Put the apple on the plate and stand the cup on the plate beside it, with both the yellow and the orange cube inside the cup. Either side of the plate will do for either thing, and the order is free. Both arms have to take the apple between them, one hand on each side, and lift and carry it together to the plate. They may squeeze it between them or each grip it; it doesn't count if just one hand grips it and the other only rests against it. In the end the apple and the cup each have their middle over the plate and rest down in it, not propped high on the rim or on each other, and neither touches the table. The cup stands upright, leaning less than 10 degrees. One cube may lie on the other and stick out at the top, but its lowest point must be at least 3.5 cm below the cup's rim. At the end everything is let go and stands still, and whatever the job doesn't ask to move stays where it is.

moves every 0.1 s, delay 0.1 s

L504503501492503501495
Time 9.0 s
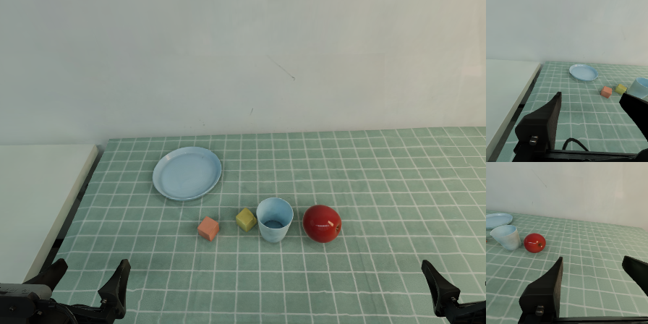C548 R577607295498536593599491506100 L436604293508533594600492495100

L509506501484506502495
L516507505473510505491
L520506509467513507491
L526506517464515509491
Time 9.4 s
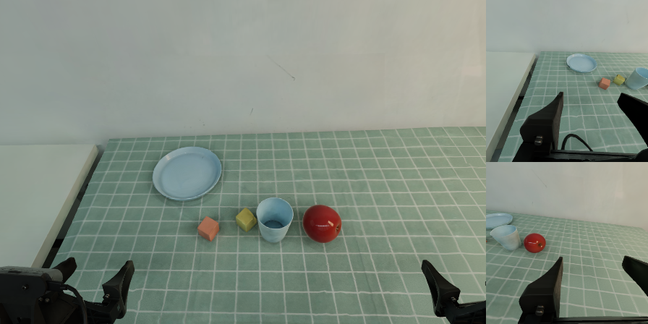C548 R577607295498536593599491506100 L438606294512552585599493490091

L529506522464517510491
L535508531466517512491
L539510536469517512491
L546518541471517512491
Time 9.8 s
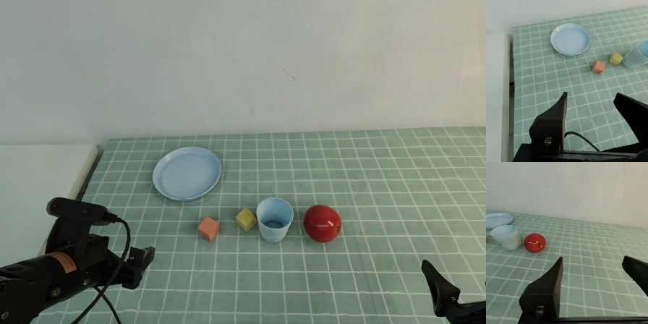C548 R577607295498536593599491506100 L448607302517582555596497473078

L548525544473516513491
L548532541477515512491
L546537537481514511491
L537535528487511509491
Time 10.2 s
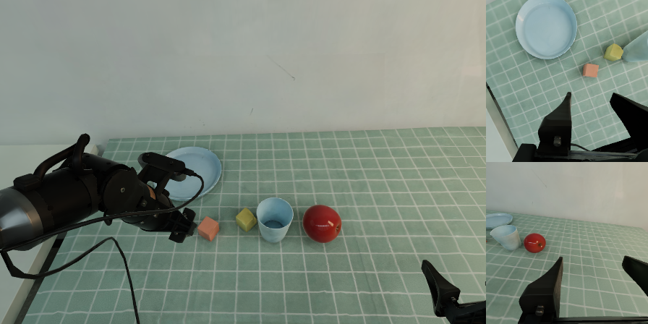C548 R577607295498536593599491506100 L464616317513596525591499458065

L529532520490509507493
L516520509494506504500
L508510503497503502500
L503504499
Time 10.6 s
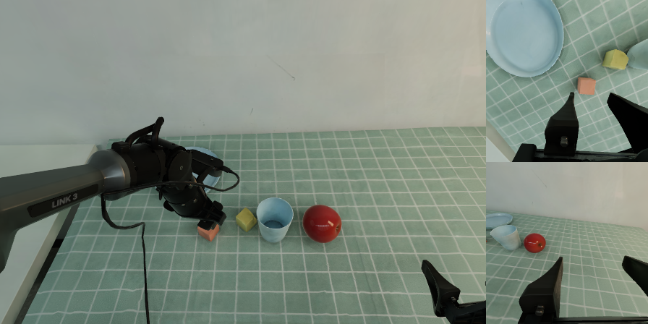C548 R577607295498536593599491506100 L472625324508599514587500451057

L503502499
L502502499
L502502499
L501501499
hold
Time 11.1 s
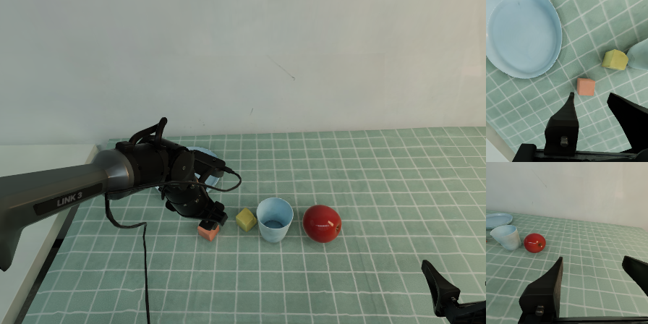C548 R577607295498536593599491506100 L473625324508599514586500450057

hold
hold
hold
L501509501500501500500
L503518502500502500500
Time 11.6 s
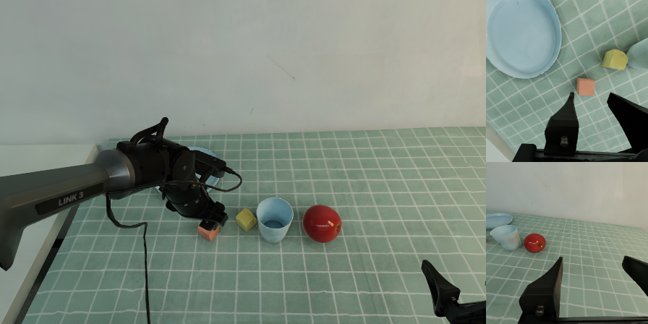C548 R577607295498536593599491506100 L473625324508599513586500450057

L503523502
L503525504
L503522504
L503518504
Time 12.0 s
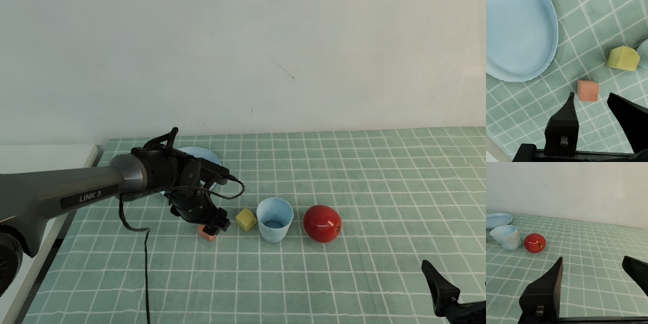C548 R577607295498536593599491506100 L474632325507599512586500448057

L502513502
L501509501
L501506501501500500495
L500504501501500500495
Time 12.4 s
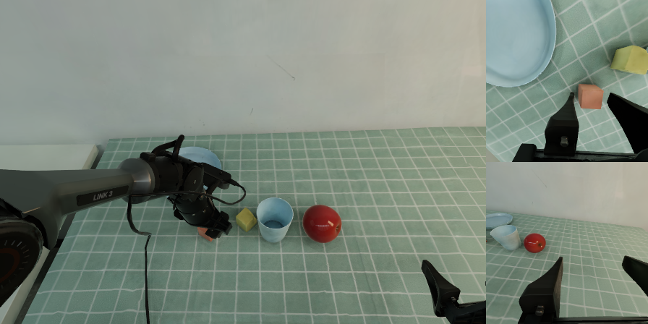C548 R577607295498536593599491506100 L474636325507599512585500448056

L500503501501500499491
L500501501501500499491
L500501501501500499491
L500501501501499499491
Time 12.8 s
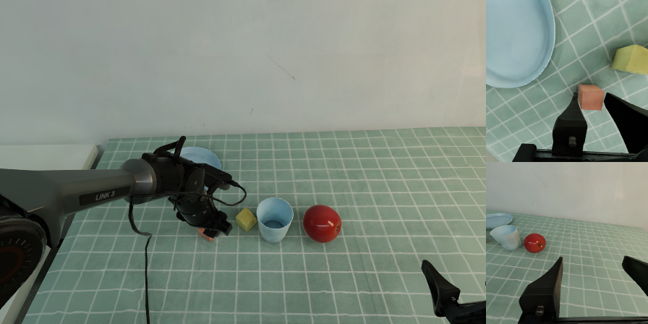C548 R577607295498536593599491506100 L474636325507599512585501447045

L500501500500499499491
L500501500500499500491
L500501500500500500491
L500500500500500500491
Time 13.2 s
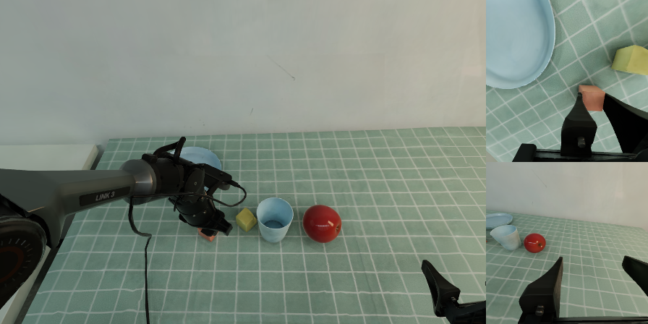C548 R577607295498536593599491506100 L474636326507599513585501447032

L499500500500500500491
L499500500500500500491
L500500500500500500495
L500500500500500500495
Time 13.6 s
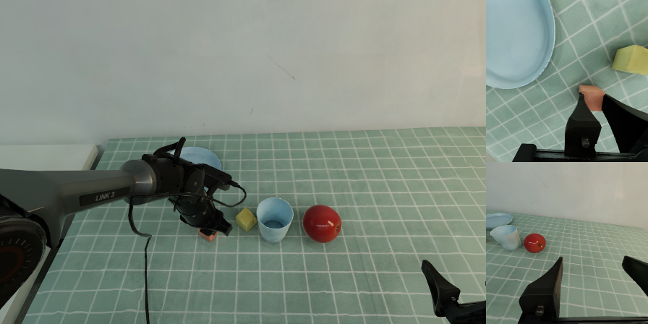C548 R577607295498536593599491506100 L474637326507599513585501447028

L500500500500500500495
L500484500500500500505
L501467499
L511446500500504500500
L521432501501508499500
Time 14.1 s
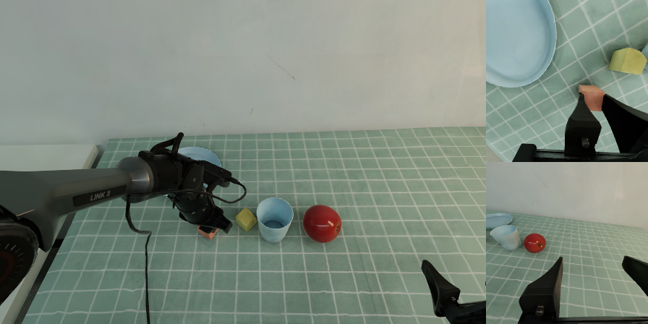C548 R577607295498536593599491506100 L475632326507599513585501447028

L543436501502515499500
L560444499502521499500
L571463494501524499500
L575480492501525499500
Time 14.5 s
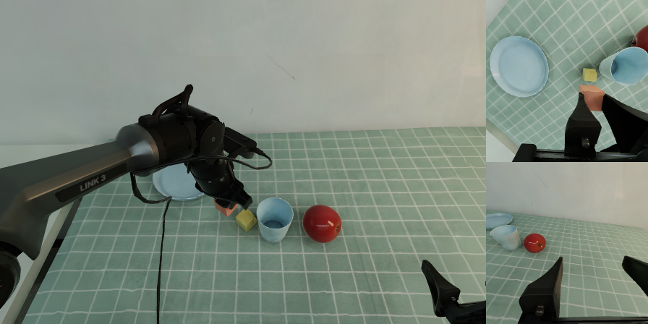C548 R577607295498536593599491506100 L489612328511598515575502434028

L562499489500521500500
L549509489500516500500
L527508492499509500500
L513503496499504500500
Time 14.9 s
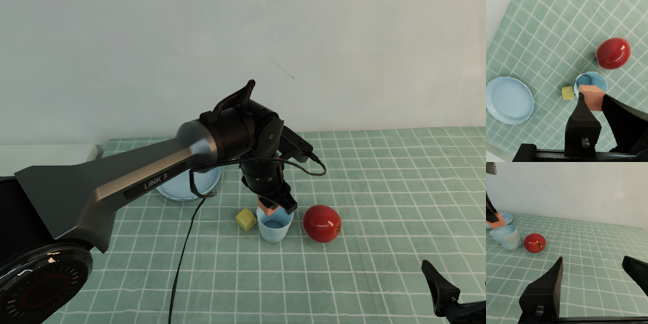C548 R577607295498536593599491506100 L509612326514598513558502419028

L506497499
L503495500
L503496499
L502496499
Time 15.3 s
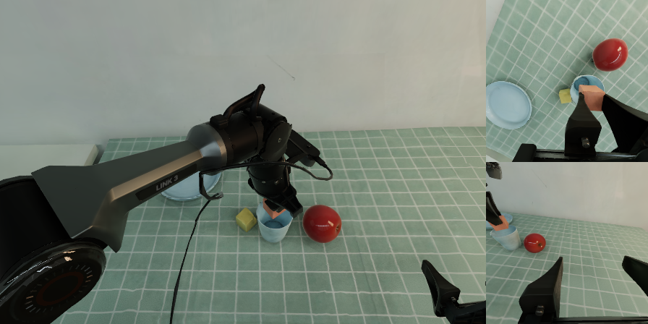C548 R577607295498536593599491506100 L511613326515598513557502418028

L502497499
L501499498
hold
hold
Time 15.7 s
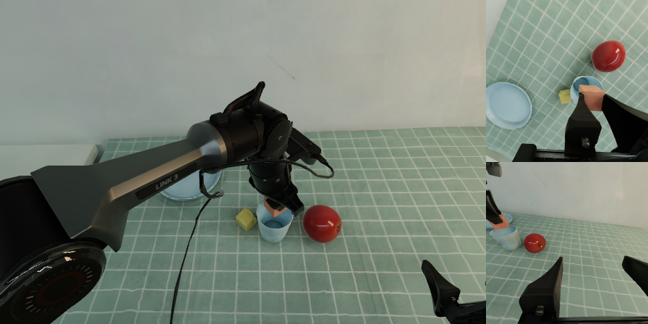C548 R577607295498536593599491506100 L511612326515598513557502418028

hold
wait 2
L500509500499500501500
L500518500498500502500
L500527500497500503500
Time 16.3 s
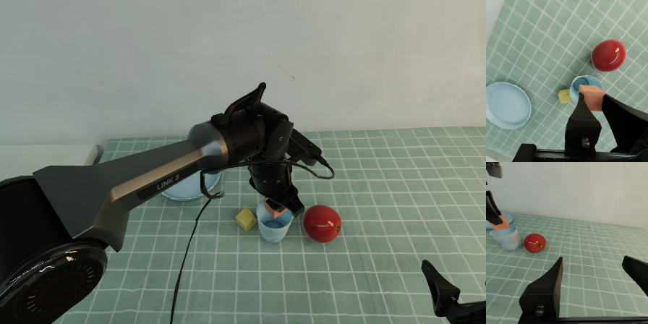C548 R577607295498536593599491506100 L511613326514598512557501418028

L500531500497500504500
L501530500498500504500
L502527501499500503500
L501521502
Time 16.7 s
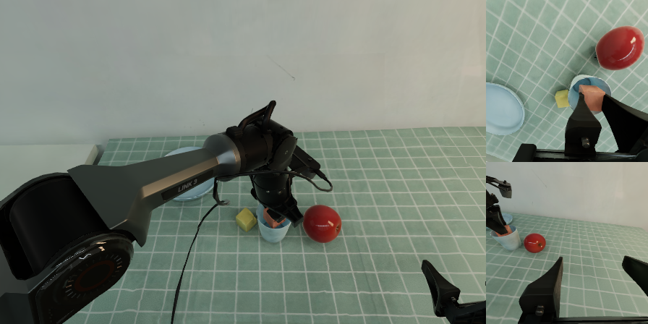C548 R577607295498536593599491506100 L511623325510599507556500417028

L500517503500500502500
L500513503
L500511503
L501506503501499500514
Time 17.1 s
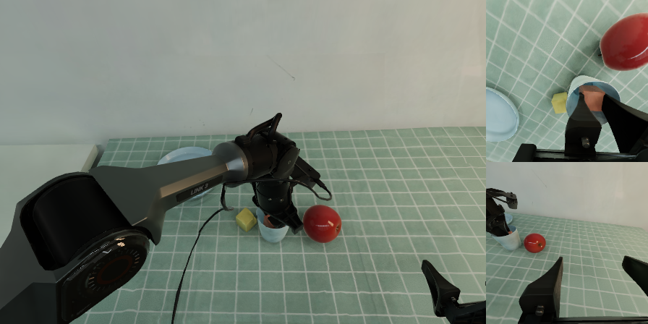C548 R577607295498536593599491506100 L511628324507600504556500417028

L501503503502499500509
L500501503
L500501503
L499501504
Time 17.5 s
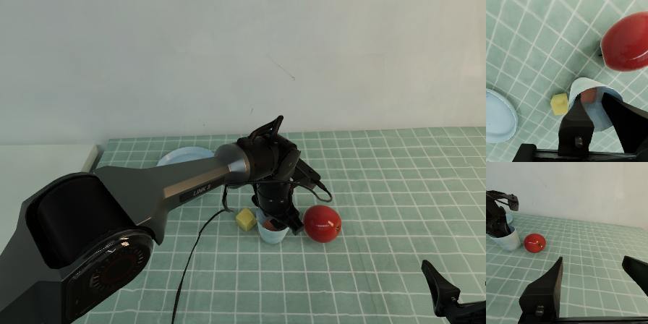C548 R577607295498536593599491506100 L512629324507600504556500417037

L500501504
L499501503
L499501502
hold
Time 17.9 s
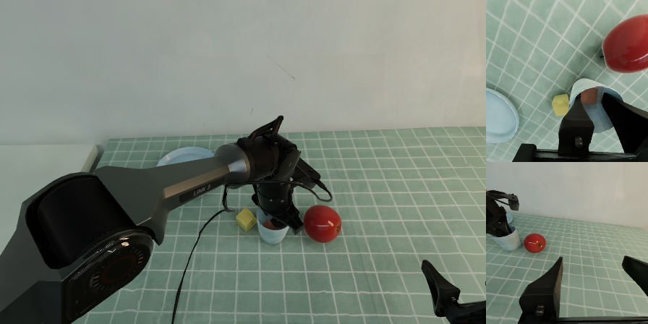C548 R577607295498536593599491506100 L512629325507600506556501417037

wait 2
L498489499
L497477498
L497465498501498498500
L497454498503495495500
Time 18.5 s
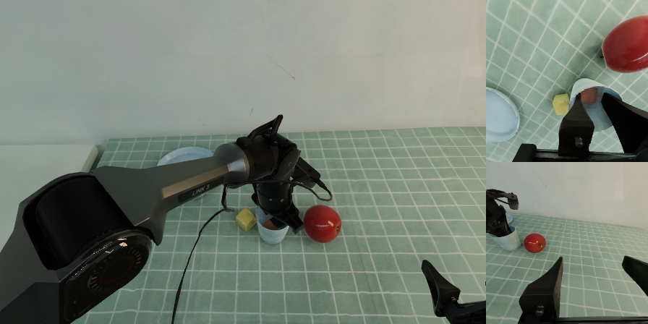C548 R577607295498536593599491506100 L511627325507600506557501418037

L500459501507490490540
L502468503510485486540
L502486503509486486540
L503499504508488488530
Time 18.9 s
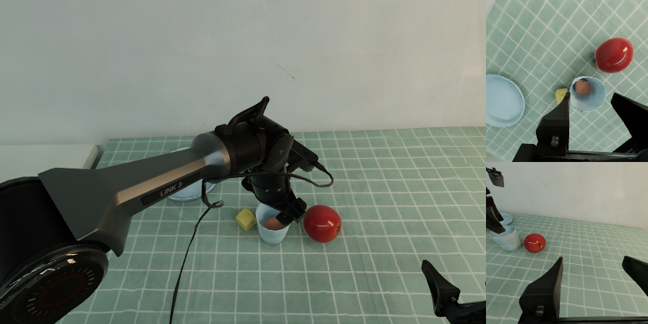C548 R577607295498536593599491506100 L511616325516598515565501424076

L504500503506494492517
L503497502504497496506
L503493502502499497500
L502493501
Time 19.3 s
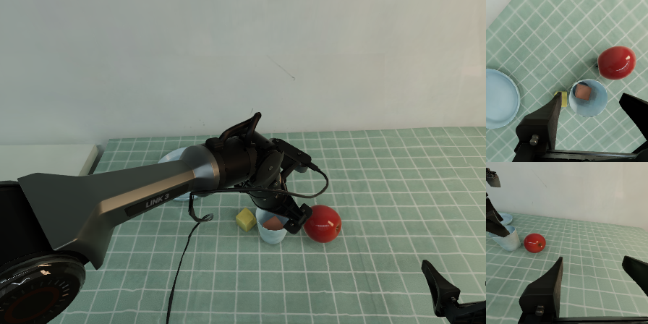C548 R577607295498536593599491506100 L511618325521596521571500430099

L501493501
L501493501
L501494501
L500497501
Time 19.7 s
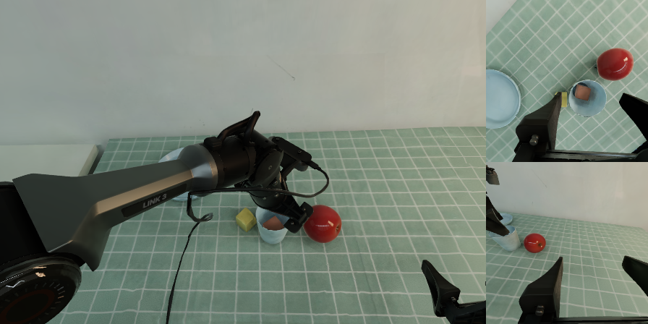C548 R577607295498536593599491506100 L511617326522595522571500430099

hold
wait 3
L500508499
L499516498
L499521498
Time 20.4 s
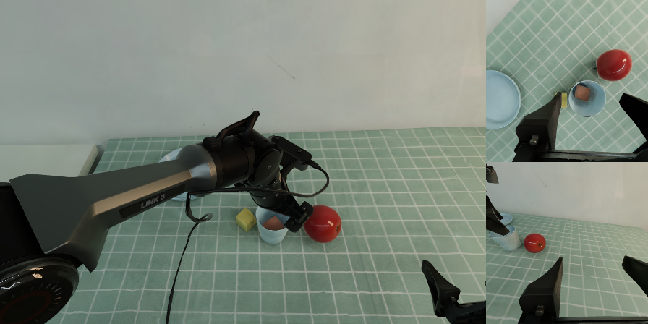C548 R577607295498536593599491506100 L512617326523595523571500430099

L499524498
L499523499
L499523499
L499518499
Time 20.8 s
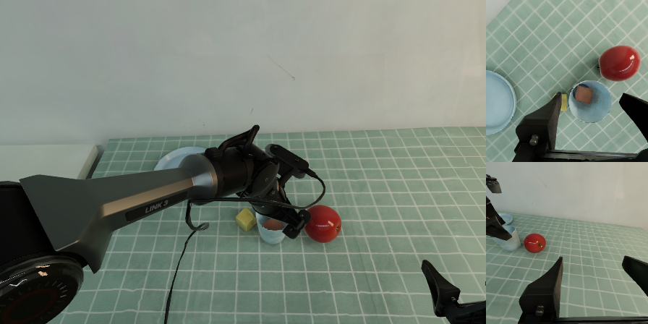C548 R577607295498536593599491506100 L511622325524594523571500430099

L499515499
L499511499499500502495
L498510499499500502495
L498509499499500502491
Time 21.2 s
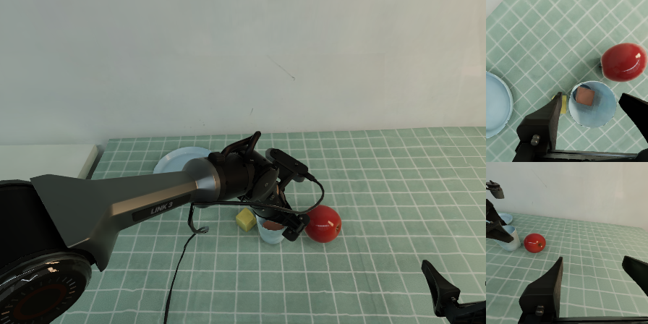C548 R577607295498536593599491506100 L512624326524594523571499430097

L498508499499500502491
L498508499499500502491
L498508498499500502491
L498507499499500501491
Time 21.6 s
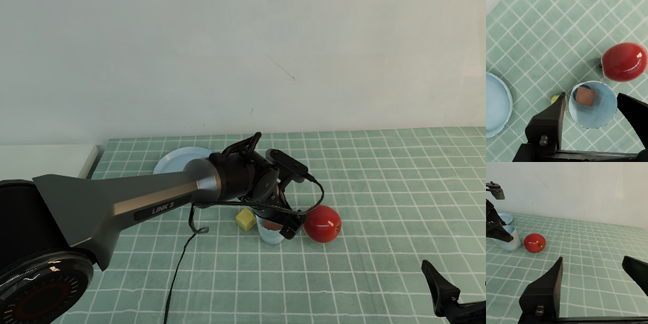C548 R577607295498536593599491506100 L512625326524594523571499430084

L498504499499500501491
L499502500500500500491
L500501500500500500491
L500500500500500500491
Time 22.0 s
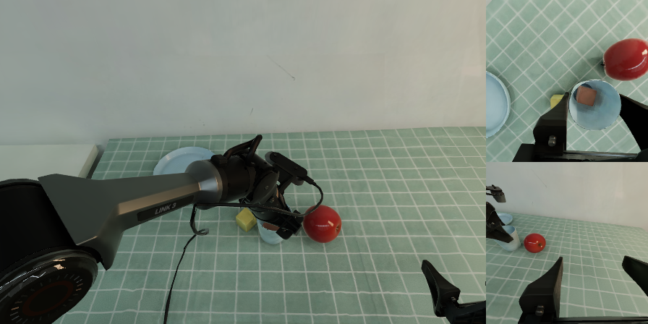C548 R577607295498536593599491506100 L511627325523595522571499430074

L499500500500500500495
L499486500500500500495
L499472500500500500495
L497452502500499500505
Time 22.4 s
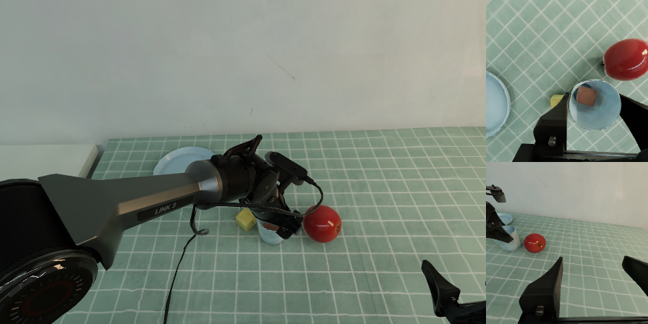C548 R577607295498536593599491506100 L511626325522595522571499430074

L495435505
L486435517501495499500
L476442527500491500500
L466460539499487500500
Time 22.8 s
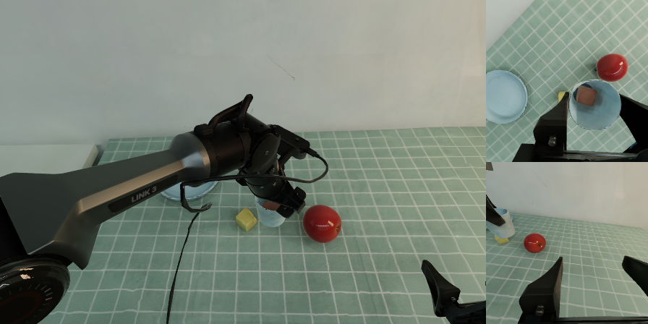C548 R577607295498536593599491506100 L509610329522595524573500432074

L460472545499485500500
L457488549499484500500
L455498549499484500500
L454505547499485500500
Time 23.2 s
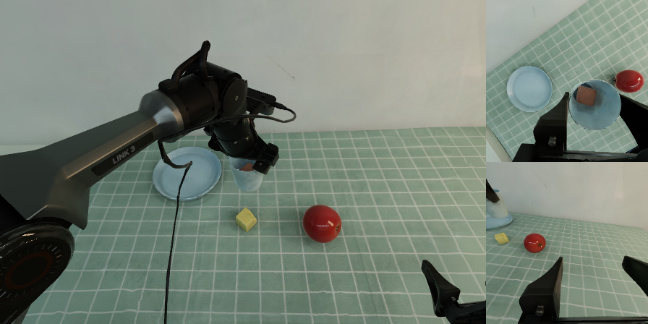C548 R577607295498536593599491506100 L496602345517595528584501446074

L454508545499485499500
L453511543499486499500
L452513541499486499500
L450516539500486499500
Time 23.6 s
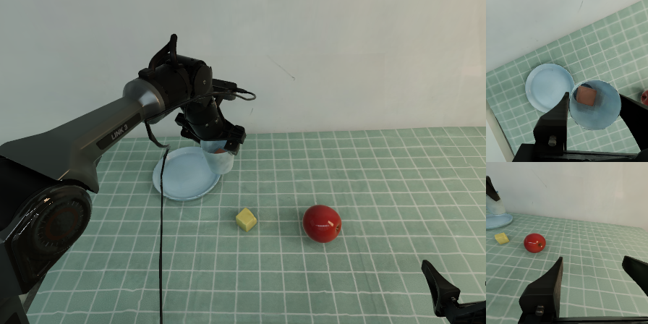C548 R577607295498536593599491506100 L480606360511595529593501462074

L450517538501486499500
L451519535502487498500
L452519533502488498500
L461518526502490498500
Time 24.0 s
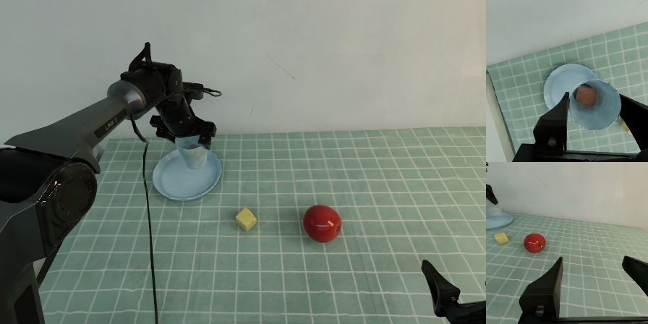C548 R577607295498536593599491506100 L462615371506595529598501478074

L469516521502492498500
L484513513503496499500
L495511508503498499500
L502508504
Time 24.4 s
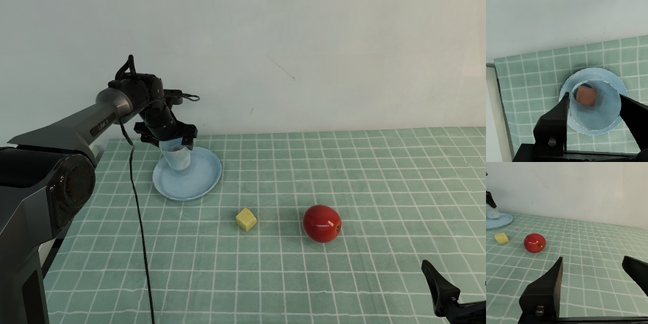C548 R577607295498536593599491506100 L451622376503595530599501487074

L503508503
L503505502
L503503502
L503501501501500499519
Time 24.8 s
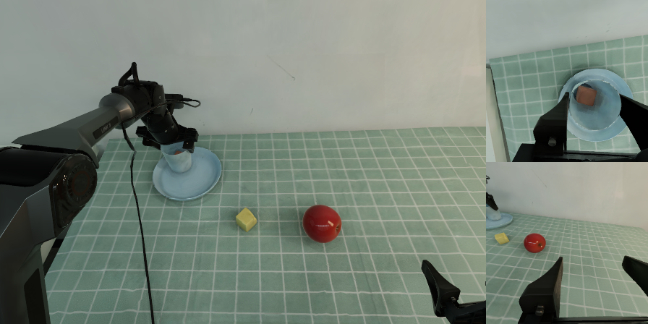C548 R577607295498536593599491506100 L451625377504595531599501487074

L503501500500500499519
L503500500500500499512
L502499500
L502499500
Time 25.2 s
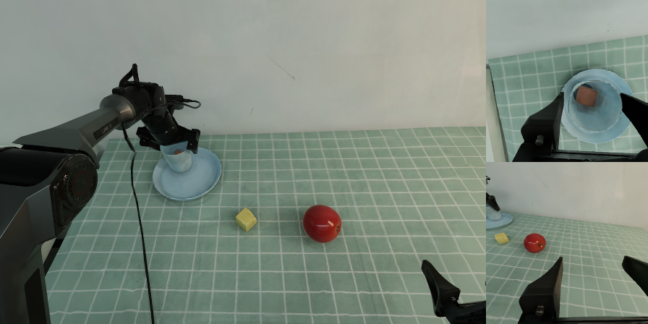C548 R577607295498536593599491506100 L451626377504595531599501487092

L502499500
L502498500
L502498500
L502499500
hold
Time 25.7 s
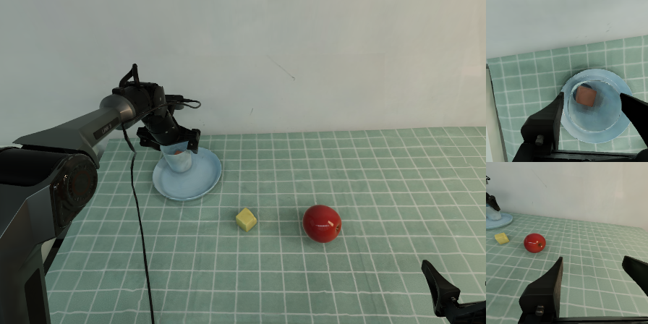C548 R577607295498536593599491506100 L451626377504595531599500487092

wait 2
L500485495
L499471490
L499456483
L499448477499501500500
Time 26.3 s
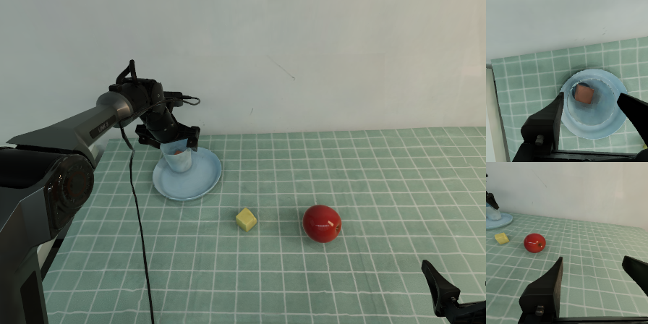C548 R577607295498536593599491506100 L451621376505594532599500487092

L510456471498505500495
L522465466498508500495
L541483459498514501491
L553498453498518501491
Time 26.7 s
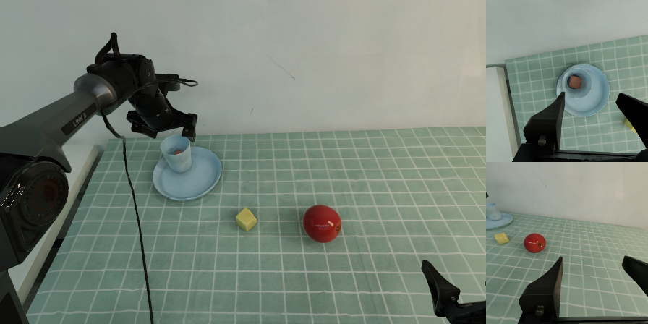C548 R577607295498536593599491506100 L456607368507594533598499482086

L558512449498521501491
L558518451500521500491
L554523451501521500491
L551526450502521500491
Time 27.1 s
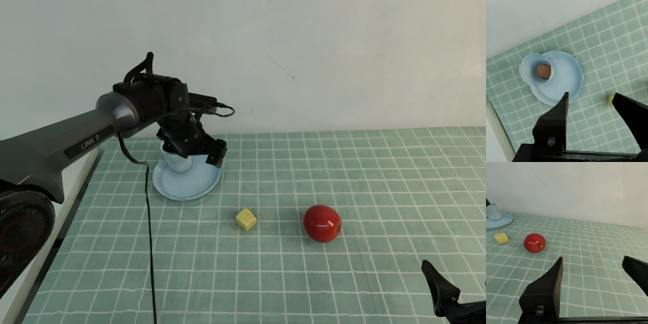C548 R577607295498536593599491506100 L475612351513595527592499460073

L545528450502520500491
L540529451502519499491
L530526462501514499491
L522524471501511499494
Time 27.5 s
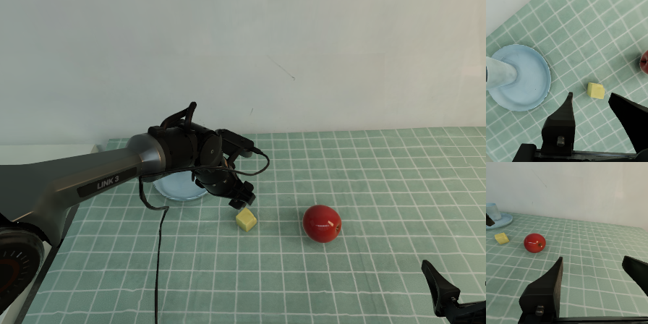C548 R577607295498536593599491506100 L490622334518595524580500440060

L512513486501506499500
L505505495501503499500
L501501500
hold
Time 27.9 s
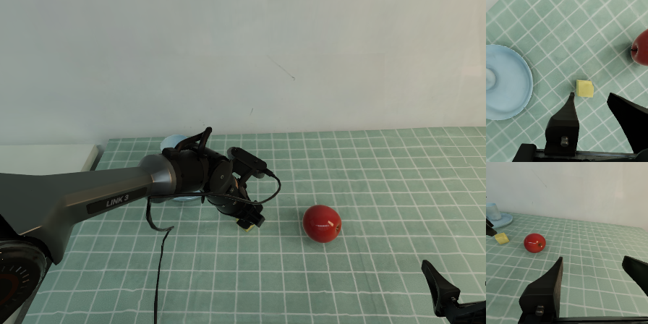C548 R577607295498536593599491506100 L494626329521595523576499435057

hold
hold
L501508502
L503516504500498500500
L505522505
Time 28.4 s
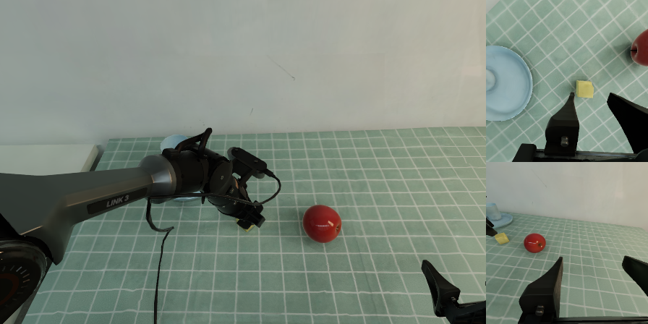C548 R577607295498536593599491506100 L494627329522595524575499434057

L505525505
L504521504
L503518504
L503513503
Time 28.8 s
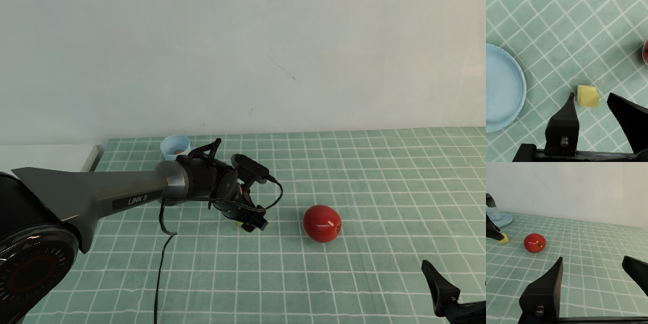C548 R577607295498536593599491506100 L496634331522595524576499435057

L502510502
L501506501500500501495
L501504501500500501495
L501503500500500501491
